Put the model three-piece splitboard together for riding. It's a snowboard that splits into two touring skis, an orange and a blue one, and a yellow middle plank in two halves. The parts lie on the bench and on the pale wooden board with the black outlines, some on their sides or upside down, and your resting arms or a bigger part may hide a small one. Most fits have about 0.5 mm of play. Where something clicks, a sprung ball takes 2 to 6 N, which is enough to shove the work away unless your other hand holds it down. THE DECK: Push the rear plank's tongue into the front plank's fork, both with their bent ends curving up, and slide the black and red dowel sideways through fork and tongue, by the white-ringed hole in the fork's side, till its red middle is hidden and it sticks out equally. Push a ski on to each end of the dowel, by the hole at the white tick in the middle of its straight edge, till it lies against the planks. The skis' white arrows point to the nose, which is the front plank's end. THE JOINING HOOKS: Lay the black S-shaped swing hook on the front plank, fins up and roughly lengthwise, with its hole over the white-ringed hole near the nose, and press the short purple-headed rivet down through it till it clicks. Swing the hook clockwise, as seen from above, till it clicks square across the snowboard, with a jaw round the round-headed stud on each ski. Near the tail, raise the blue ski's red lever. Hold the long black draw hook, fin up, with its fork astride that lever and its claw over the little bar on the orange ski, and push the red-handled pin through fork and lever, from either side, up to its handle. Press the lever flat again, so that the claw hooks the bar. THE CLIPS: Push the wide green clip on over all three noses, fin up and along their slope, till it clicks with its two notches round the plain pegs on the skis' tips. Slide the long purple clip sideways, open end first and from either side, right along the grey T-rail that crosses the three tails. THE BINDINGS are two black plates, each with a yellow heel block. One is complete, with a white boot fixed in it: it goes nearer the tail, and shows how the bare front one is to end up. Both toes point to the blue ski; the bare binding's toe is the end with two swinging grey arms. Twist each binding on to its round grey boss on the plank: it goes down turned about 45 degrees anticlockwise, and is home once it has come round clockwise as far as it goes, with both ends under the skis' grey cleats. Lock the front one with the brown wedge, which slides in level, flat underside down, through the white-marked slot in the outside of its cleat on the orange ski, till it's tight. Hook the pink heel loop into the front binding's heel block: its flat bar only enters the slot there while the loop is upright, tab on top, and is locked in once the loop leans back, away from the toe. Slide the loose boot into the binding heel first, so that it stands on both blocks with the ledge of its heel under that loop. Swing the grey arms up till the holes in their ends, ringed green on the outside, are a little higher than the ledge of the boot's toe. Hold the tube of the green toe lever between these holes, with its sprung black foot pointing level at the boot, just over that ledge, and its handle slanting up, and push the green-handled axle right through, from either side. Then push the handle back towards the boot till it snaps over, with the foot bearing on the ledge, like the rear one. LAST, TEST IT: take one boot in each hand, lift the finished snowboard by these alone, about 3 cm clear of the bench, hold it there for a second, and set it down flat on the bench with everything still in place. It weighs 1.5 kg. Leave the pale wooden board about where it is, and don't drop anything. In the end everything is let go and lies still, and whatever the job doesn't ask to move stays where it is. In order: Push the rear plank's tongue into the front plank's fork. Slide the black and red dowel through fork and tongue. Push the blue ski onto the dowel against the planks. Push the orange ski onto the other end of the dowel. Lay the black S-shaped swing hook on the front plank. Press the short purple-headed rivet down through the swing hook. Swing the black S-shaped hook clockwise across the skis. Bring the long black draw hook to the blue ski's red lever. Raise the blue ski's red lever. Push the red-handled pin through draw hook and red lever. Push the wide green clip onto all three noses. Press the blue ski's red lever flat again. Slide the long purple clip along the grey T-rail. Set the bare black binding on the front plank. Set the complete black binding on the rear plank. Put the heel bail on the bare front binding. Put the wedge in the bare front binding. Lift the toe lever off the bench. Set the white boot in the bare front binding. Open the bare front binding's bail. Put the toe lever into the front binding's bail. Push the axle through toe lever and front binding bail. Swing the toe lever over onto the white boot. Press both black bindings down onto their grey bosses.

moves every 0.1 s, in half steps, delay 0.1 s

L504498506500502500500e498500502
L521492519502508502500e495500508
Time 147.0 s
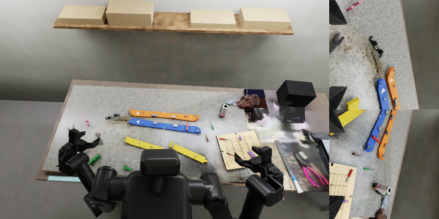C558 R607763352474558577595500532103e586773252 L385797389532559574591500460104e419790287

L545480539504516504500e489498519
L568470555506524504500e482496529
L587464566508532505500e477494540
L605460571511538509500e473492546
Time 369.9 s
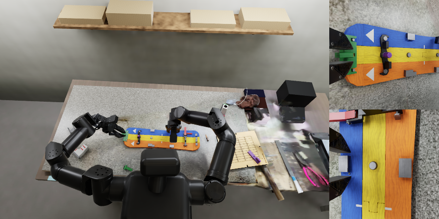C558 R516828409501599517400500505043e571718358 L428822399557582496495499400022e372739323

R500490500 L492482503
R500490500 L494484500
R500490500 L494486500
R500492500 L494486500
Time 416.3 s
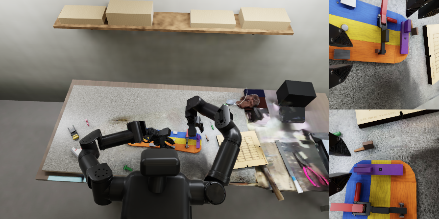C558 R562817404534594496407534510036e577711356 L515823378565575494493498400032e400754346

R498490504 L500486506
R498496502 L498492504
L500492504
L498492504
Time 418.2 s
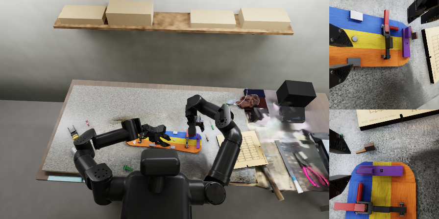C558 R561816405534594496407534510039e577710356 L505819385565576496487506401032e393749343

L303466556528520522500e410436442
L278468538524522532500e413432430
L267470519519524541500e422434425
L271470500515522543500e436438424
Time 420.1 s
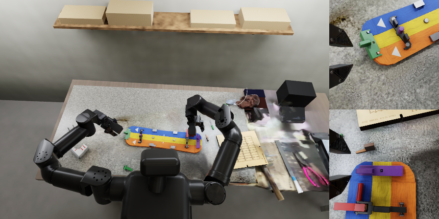C558 R561816405534594496407534510039e577710356 L414809403515598516446522419032e367727318

L352506593536512526500e498492496
L333508574530516530500e496490494
L321512545522518532500e496490494
L317516515512518533500e496490494
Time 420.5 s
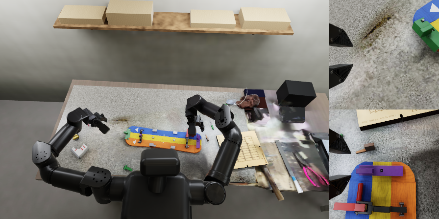C558 R561816405534594496407534510039e577710356 L387811418501594535432526432032e366725318

L318520483502516532500e498492494
L330522456492514527500e498494494
L347522435485510521500e498494496
L375518431485506515500e498494494
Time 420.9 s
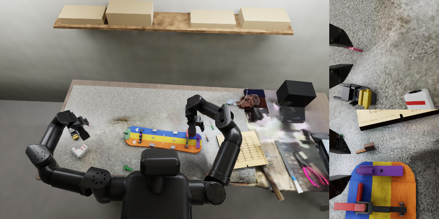C558 R561816405534594496407534510039e577710356 L352815413486593535419510442032e366724317

L407512438487502511500e498494494
L443504460492500507500e498496496
L477500486e500498498
L494498498
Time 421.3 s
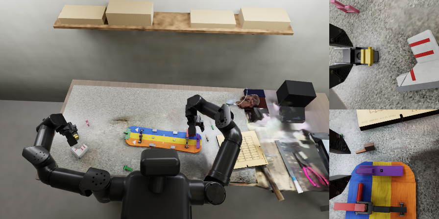C558 R561816405534594496407534510039e577710356 L336818402480594528417499444032e365723316

hold
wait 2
L498510502500500498510
L496522506500500500510
L497530508500500500516
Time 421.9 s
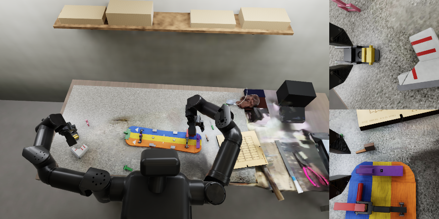C558 R561816405534594496407534510039e577710356 L335819403480594529418500443037e366724317

L498532506498500500512
L496532504498500500514
L499530508500500500510
L498520502498500500506
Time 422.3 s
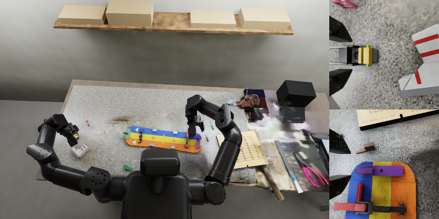C558 R561816405534594496407534510039e577710356 L334824405480594529418500443053e367726321

L498520502
L498522506
L498520504
L498518502
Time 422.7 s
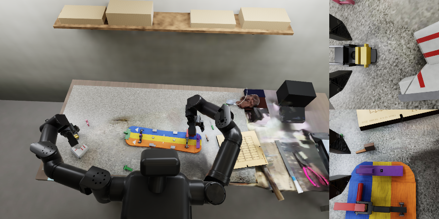C558 R561816405534594496407534510039e577710356 L334828406480594528417500443056e369727324

L498518504
L500520504
L500516502
L500512500
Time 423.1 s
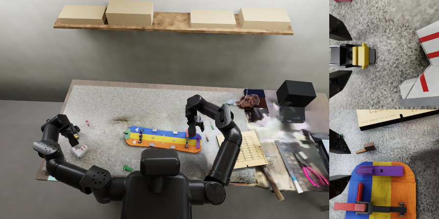C558 R561816405534594496407534510039e577710356 L333831406481594528417500443056e371729326

L498510500
L500506500500500500460
L500504500500500500460
L502502500500500500460
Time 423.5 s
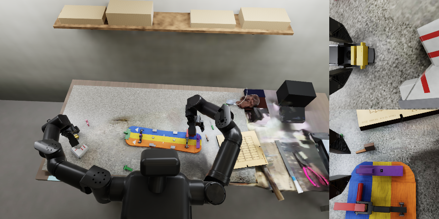C558 R561816405534594496407534510039e577710356 L333832407480594528418500443046e371729327

L502502500500500500460
L502502500500500500460
L502502498500500500460
L500490498
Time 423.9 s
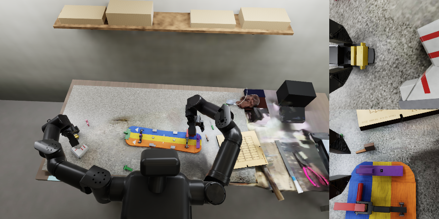C558 R561816405534594496407534510039e577710356 L333832407480594528418500443044e371729327

L500480498
L498468502
L500464504
L498476506
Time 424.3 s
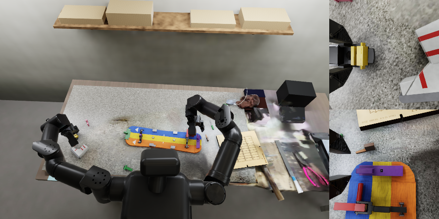C558 R561816405534594496407534510039e577710356 L333828406480594527417499444044e370728326

L498490504
L498496502
L500496502
L500496502
L498496502
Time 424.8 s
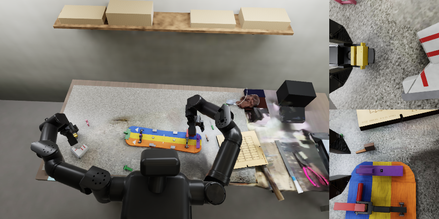C558 R561816405534594496407534510039e577710356 L333827406480594528417499444044e370727325

L498496502
L498496504
L500498504
L500498504
L502498504
L502498504
L502498504
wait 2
R511500509504504502500e506498498
R537496537514510505500e519490491
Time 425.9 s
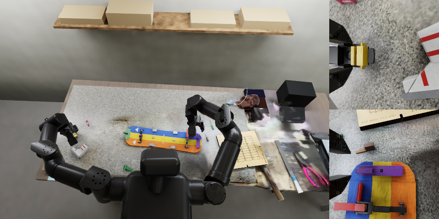C558 R561816405534594496406534510039e578709355 L333826406480594528418499443044e370727325

R575490571527516510500e535480481
R609478596537522513500e548474475
R636462611545522513500e556470466
R650446612549518513500e559470462
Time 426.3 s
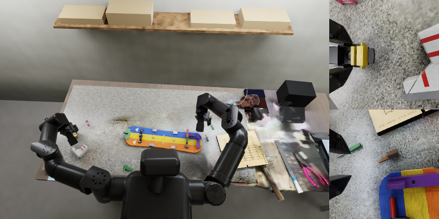C558 R576813421525596513406521526039e584706352 L333826406480594528418499443044e370727325

R651436599547514511500e555472458
R640434578541510509500e549478460
R610444554532506506500e538484467
R570462529520504503500e525490478
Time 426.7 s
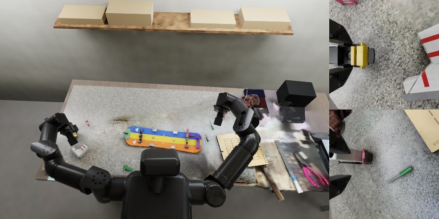C558 R603802440519589540407503538039e594701345 L333826406480594528418500443044e370727325

R529484510508502501500e509496491
R508496503
hold
hold
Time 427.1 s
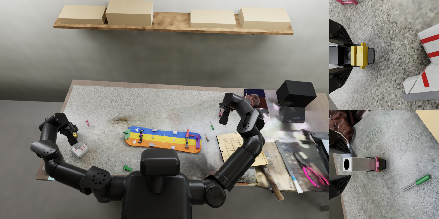C558 R610798442519587546408500539039e597700342 L333826406480594528418500443044e370727325

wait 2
R502512504
R503520512
R505528512
R505528512
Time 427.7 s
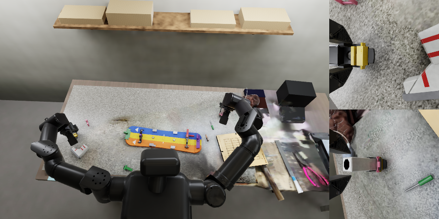C558 R611801444519587546408500539039e595703344 L333826406480594528418500443044e370727325

R505528512498500500505
R503528512498500500505
R503528512500500498506
R505530512
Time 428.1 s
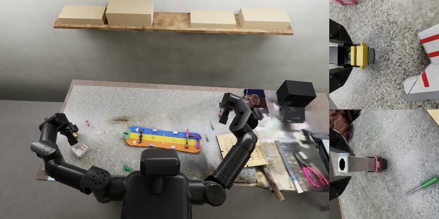C558 R612805447519587546408500539043e592707347 L333826406480594528418500443044e370727325

R505528512
R505528510
R500518506
R500518506
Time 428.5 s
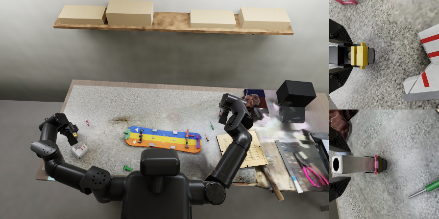C558 R613810449520586546408500539046e588712350 L333826406480594528418500443044e370727325

R503520508
R502520506
R502518504
R500518506
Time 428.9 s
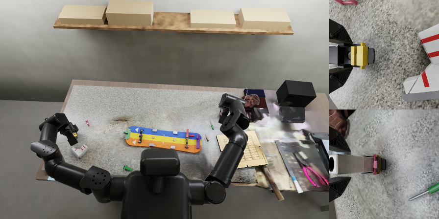C558 R613813451520586546408500539046e585717352 L333826406480594528418500443044e370727325

R500520504
R500516502
R502512500e480530507
R502510502
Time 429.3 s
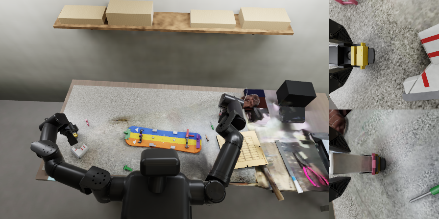C558 R614815452520586546408500539046e582722354 L333826406480594528418500443044e370727325

R500508500498500500460e482524505
R500506498498500500460
R500504498500500500463
R500504498500500500468
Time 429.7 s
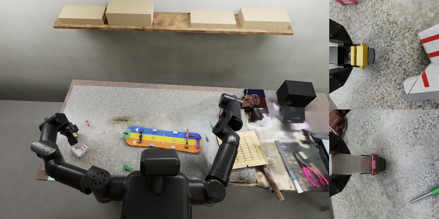C558 R614815453520587546408500539033e579725355 L333826406480594528418500443044e370727325

R500504496498500500468
R500504496498500500468
R500492498
R500480498
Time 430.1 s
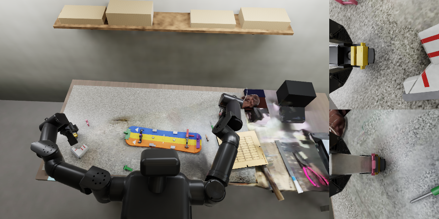C558 R614815452520587546408500539033e579725354 L333826406480594528418500443044e370727325

R500482500
R504474504
R502470502
R504474504
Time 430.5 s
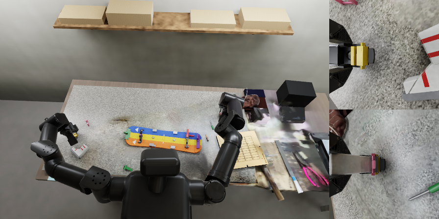C558 R613813451519587544408501539033e581721354 L333826406480594528418500443044e370727325

R503484508
R502494504
R500496502
hold
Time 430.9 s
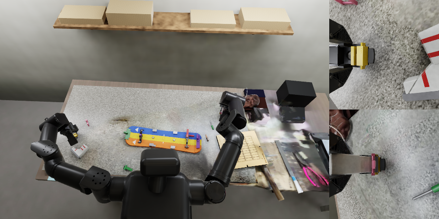C558 R613811452519587545408500539033e582719354 L333826406480594528418500443044e370727325

R502494504
R504494504
R502496504
R502496504
R502496502
hold
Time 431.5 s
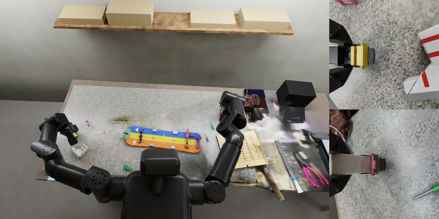C558 R614810452520587545408500539033e582719354 L333826406480594528418500443044e370727325

hold
R502496504
R502498504
hold
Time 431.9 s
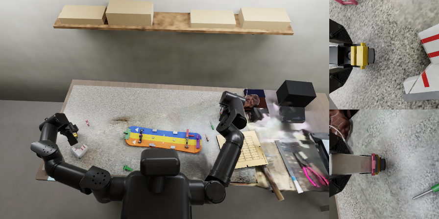C558 R614810452520587546408500539033e582719354 L333826406480594528418500443044e370727325

hold
hold
hold
L506492502e498496494
L523474508502500502490e491488485
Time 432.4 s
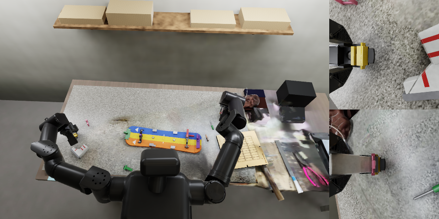C558 R614810452520587545408500539033e582719354 L333826407480594528417499443044e369727324

L543452513e482478469
L560438504502498500490e479472461
L568436495e479474455
L559446484500498498490e483480457
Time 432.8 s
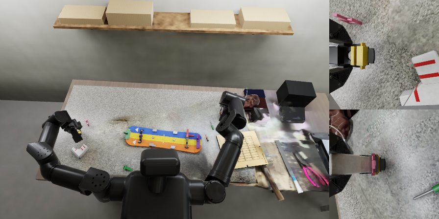C558 R614810452520587545408500539033e582719354 L346815408479594528418499442044e367723319

L539466483e490488473
L513486491e495494486
L500498494
L496500496
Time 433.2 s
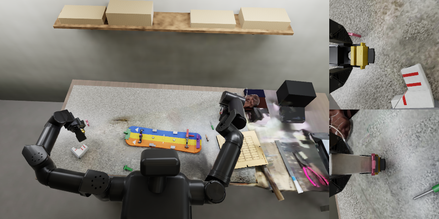C558 R614810452520587545408500539033e582719354 L351811406480594528418500442044e365721315

L496502496
L496502496
L496502496
L496502496
L498502496
L498502496
L498502496
L498502496
L498502496
L498502496
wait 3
